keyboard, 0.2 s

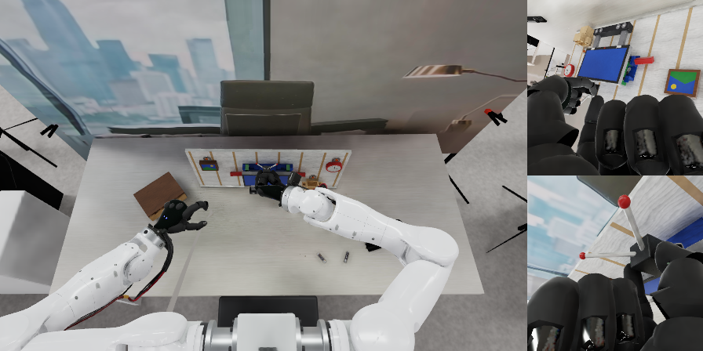R -6 965 498, 2 45 89, 100 1 -3, 23, tips -17 -131 192, -8 -161 192, -19 -118 105, -9 -115 98, 5 -116 88. L -205 954 342, 86 52 5, 3 -15 99, 31, tips -22 135 201, -15 169 194, -13 122 113, 1 121 103, 13 122 91. Camera 1233, -1 89 45, 100 2 0

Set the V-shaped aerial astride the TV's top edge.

R> d1 f3 w2 x23 L> z2
